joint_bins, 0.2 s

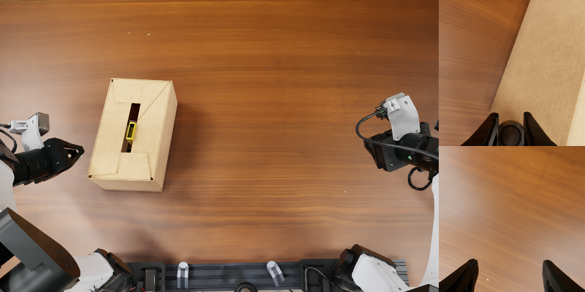R joints -25 69 55 -54 -21 -42, 269 -307 178, 46 18 -87, 35 -94 -1, 49. L joints 41 89 54 -49 38 18, 272 346 114, 45 -43 -78, 20 -81 56, 21. Camera 32 32 908, 30 -1 -95, -2 -100 0

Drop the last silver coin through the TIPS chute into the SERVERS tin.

128 128 128 128 128 128 138 116 141 160 85 131 85 24
